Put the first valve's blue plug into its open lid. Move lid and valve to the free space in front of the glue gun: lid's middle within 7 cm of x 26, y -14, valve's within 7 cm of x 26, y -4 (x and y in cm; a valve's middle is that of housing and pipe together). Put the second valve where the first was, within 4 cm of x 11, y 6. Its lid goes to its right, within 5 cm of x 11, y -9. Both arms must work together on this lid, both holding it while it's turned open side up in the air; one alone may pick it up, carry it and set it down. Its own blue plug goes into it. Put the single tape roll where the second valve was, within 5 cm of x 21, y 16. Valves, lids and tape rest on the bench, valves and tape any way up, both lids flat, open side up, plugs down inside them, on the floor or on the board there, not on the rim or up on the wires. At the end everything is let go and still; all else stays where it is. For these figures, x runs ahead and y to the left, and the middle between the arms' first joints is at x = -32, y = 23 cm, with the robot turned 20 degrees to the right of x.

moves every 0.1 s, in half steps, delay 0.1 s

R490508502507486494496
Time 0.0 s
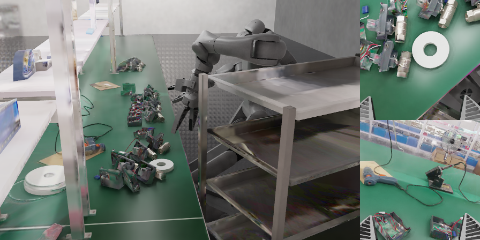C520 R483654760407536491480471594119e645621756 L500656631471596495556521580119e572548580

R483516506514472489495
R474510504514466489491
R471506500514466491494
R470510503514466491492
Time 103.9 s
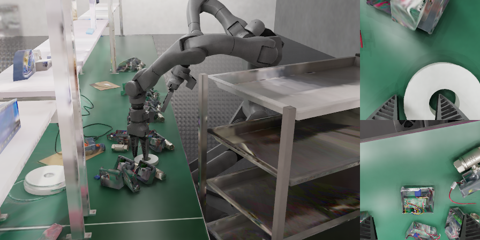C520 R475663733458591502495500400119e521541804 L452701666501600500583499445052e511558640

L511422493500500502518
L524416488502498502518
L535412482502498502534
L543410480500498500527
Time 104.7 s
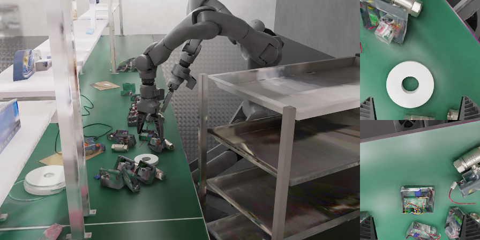C520 R475663733458591502495500400119e521541804 L464670660500600499583500445118e524534629

L502496500
hold
hold
hold
hold
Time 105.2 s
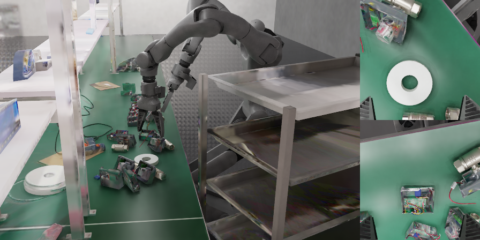C520 R475663733458591502495500400119e521541804 L465670660500600499583500445118e525532628

hold
hold
hold
hold
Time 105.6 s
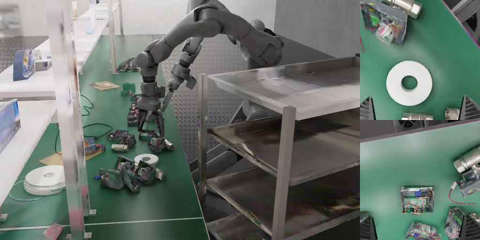C520 R475663733458591502495500400119e521541804 L465670660500600500584500445118e525532628

hold
hold
hold
hold
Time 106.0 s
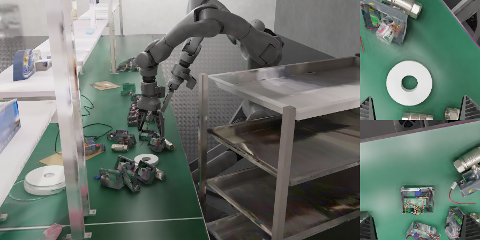C520 R475663733458591502495500400119e521541804 L465670660500600500584500445118e525532628

hold
hold
hold
hold
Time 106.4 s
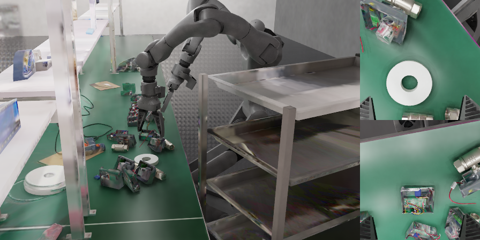C520 R475663733458591502495500400119e521541804 L465670660500600500584500445118e525532628

done
